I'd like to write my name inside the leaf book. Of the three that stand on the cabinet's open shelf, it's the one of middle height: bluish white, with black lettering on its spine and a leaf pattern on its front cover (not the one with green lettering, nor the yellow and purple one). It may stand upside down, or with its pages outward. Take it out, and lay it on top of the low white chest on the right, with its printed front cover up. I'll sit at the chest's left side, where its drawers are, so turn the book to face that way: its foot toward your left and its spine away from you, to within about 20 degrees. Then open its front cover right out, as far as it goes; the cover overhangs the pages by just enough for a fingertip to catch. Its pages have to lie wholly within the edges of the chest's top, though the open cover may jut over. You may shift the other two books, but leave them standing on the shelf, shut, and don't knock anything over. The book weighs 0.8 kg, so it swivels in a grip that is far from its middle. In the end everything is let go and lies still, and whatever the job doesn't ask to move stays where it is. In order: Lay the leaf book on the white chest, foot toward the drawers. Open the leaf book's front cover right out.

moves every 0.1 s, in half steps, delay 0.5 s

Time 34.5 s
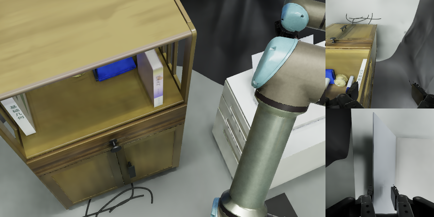C564 R608800456506598483537482409033 L390697311484588545407502463087

R492530515490500496500
R492532515490500496500
R491532517490500496500
R492526513492500497500
R495526509494500497516
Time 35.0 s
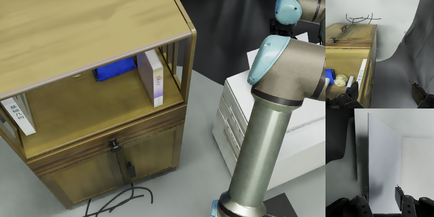C564 R606804461509597477536476410047 L390697311484588545407502463087

R495530505494500497516
R497536506494500497515
R495536505494500497500
R495536505494498497500
R495536507492498497500
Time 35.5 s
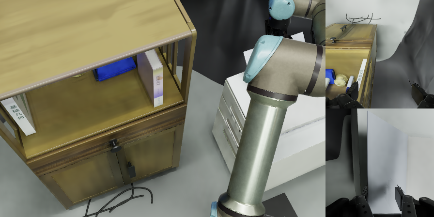C564 R605810464511595471535469412047 L390697311484588545407502463087

R495536507492500499500
R497532506494500499500
R495532505
R495532507496500497500
R495536509
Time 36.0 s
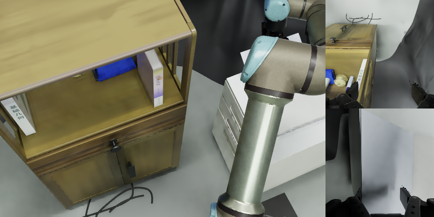C564 R604817465513594467535465413063 L390697311484588545407502463087

R497526506
R495524507500500500505
R494524513500500500505
R488520522500500500505
R488508526
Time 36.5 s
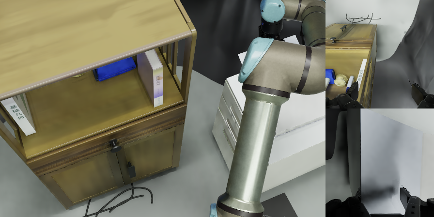C564 R603824467514592464535461415063 L390697311484588545407502463087

R489498521502500502500
R489488521504500503500
R489476521506500503500
R492430523514500504500
R492396513521500507500
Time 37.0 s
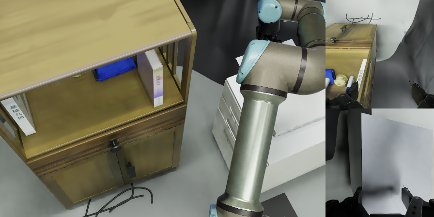C564 R603828469515592464534461415068 L390697311484588545407502463087

R497368508525500510500
R499368508525500510500
R499382508521500509500
R497394506521500507500
R499438504512500504500
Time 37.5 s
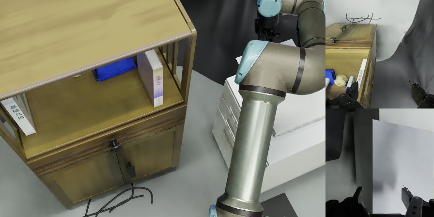C564 R600821475512594469535466413068 L390697311484588545407502463087

R500472502
hold
hold
hold
hold
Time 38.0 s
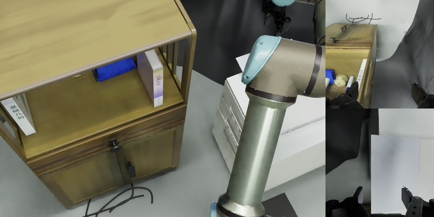C564 R599795476506599486537485408068 L390697311484588545407502463087

hold
hold
hold
hold
hold
hold
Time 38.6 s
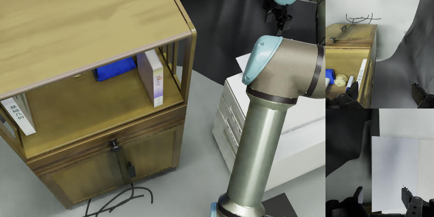C564 R600793476505599487537486408068 L390697311484588545407502463087

hold
hold
hold
hold
hold
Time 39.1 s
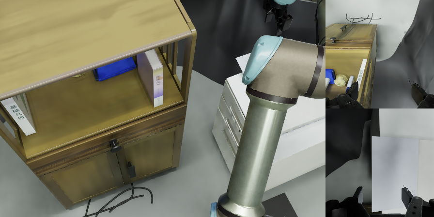C564 R600793476505599487537486408068 L390697311484588545407502463087

hold
hold
hold
hold
hold
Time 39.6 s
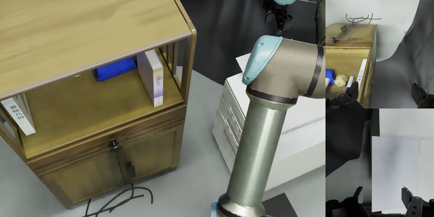C564 R599793476505599487537486408068 L390697311484588545407502463087

done
